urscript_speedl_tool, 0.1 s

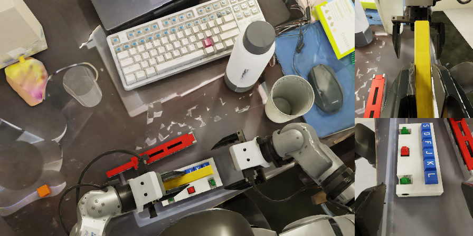R 95 928 86, -77 59 -26, -31 2 95, 79. L 9 858 54, 90 32 31, 33 -2 -95, 18. Camera 984, 0 98 20, 100 0 0

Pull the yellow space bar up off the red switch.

speedl(in_tool([0.106, 0.011, -0.062, -0.03, 0.44, -0.01]), a=5) # right
rq_move(1) # right
speedl(in_tool([0.032, -0.015, -0.013, -0.02, 0.47, -0.02]), a=5) # left
rq_move(245) # left
